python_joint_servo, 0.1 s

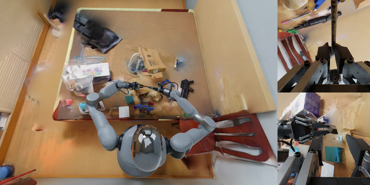R joints -16 37 -39 91 114 -28 -3, 537 -50 270, 37 79 -49, 22 -59 -78, 40. L joints -9 -54 79 -64 133 33 -32, 557 11 232, 16 -92 -37, 93 1 37, 12. Camera 68 44 1454, 32 2 -95, 8 -100 1
right.servo_j([-0.273, 0.642, -0.680, 1.595, 1.989, -0.495, -0.056])
right.gripper.move(0.040)
left.servo_j([-0.149, -0.935, 1.377, -1.119, 2.328, 0.575, -0.555])
left.gripper.move(0.012)

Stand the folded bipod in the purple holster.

left.servo_j([-0.148, -0.933, 1.375, -1.120, 2.330, 0.578, -0.549])
left.gripper.move(0.000)
